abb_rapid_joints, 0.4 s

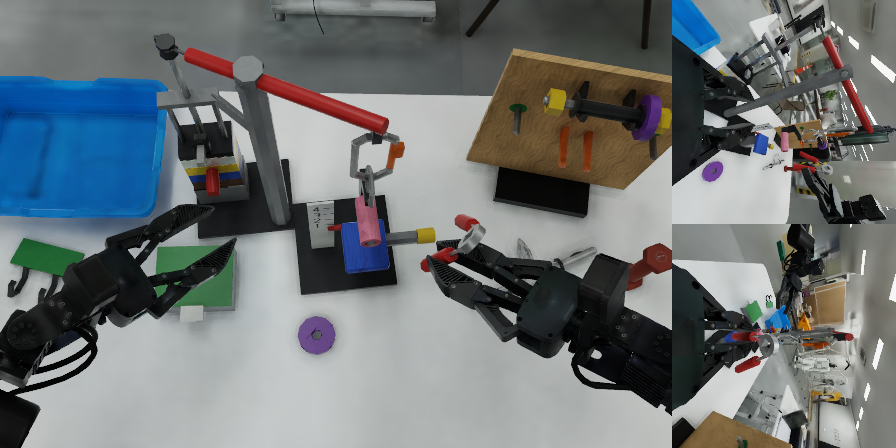R joints -22 -65 70 -104 -47 -19 9, 392 -106 271, 53 79 -33, 82 -57 -7, 17. L joints 11 38 -13 -95 10 -10 -31, 435 168 240, 63 -70 -35, -78 -58 -23, 43. Camera 171 15 1012, 33 0 -94, 1 -100 0
T_ROB_R: MoveAbsJ [-22.4,-65.4,70.3,-103.5,-47.2,-18.7,9.2], vmax, fine, tool0;
T_ROB_R: g_MoveTo 16.9;
T_ROB_L: MoveAbsJ [10.7,38.2,-12.9,-95.3,9.9,-10.4,-30.9], vmax, fine, tool0;
T_ROB_L: g_MoveTo 43.4;

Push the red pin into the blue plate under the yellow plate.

T_ROB_R: MoveAbsJ [-17.5,-69.0,68.1,-103.1,-62.8,-18.3,-4.1], vmax, fine, tool0;
T_ROB_R: g_MoveTo 3.5;
T_ROB_L: MoveAbsJ [14.3,22.9,-11.7,-107.3,10.8,20.1,-4.5], vmax, fine, tool0;
T_ROB_L: g_MoveTo 45.0;
